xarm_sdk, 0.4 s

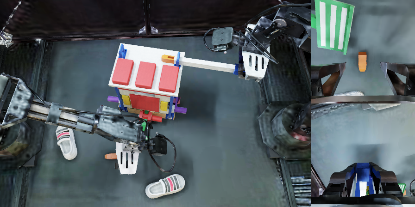R 116 -263 238, 2 9 -100, -98 22 0, 23. L -68 101 52, -1 27 -96, -100 -2 1, 58. Camera -231 -17 837, 39 0 -92, -3 -100 -1
right.set_servo_cartesian([116.3, -262.7, 237.9, -179.8, 5.4, -102.7])
right.set_gripper_position(326)
left.set_servo_cartesian([-68.2, 101.0, 51.8, 179.7, 15.8, -88.9])
left.set_gripper_position(812)

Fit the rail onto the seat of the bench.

right.set_servo_cartesian([119.7, -246.1, 239.9, -179.5, 5.8, -102.2])
right.set_gripper_position(0)
left.set_servo_cartesian([-60.4, 102.3, 46.8, 181.1, 16.5, -87.5])
left.set_gripper_position(823)
